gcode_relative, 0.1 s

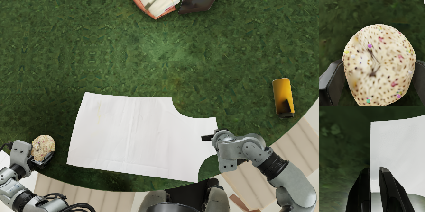R 281 -71 13, 24 9 -97, -32 95 1, 8. L 138 482 15, 65 -11 -75, -17 -99 0, 71. Camera 181 13 849, 19 13 -97, 18 -98 -10

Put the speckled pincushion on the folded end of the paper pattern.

T1 G91 G1 X0.1 Y0.9 Z7.3 A2.9 B2.1 C-0.2 S0.0
T2 G91 G1 X5.9 Y-7.3 Z8.5 A-0.1 B-0.2 C-1.2 S30.2
